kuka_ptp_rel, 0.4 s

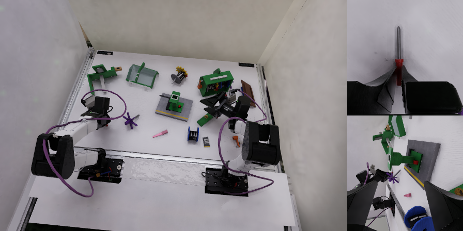R joints -5 91 30 39 -52 56, 343 -178 123, 62 75 -23, 8 -35 -93, 88. L joints -2 68 25 -17 -28 -40, 237 361 25, 45 46 -77, 72 -69 1, 11. Camera -161 -50 922, 47 3 -88, 10 -99 2

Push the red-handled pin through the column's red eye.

R: PTP_REL {A1 -9.83, A2 -4.76, A3 -4.43, A4 -8.58, A5 -8.32, A6 -8.80}
L: PTP_REL {A1 -5.51, A2 -5.30, A3 6.99, A4 -13.41, A5 -1.39, A6 -1.30}
L: GRIP(0.0)
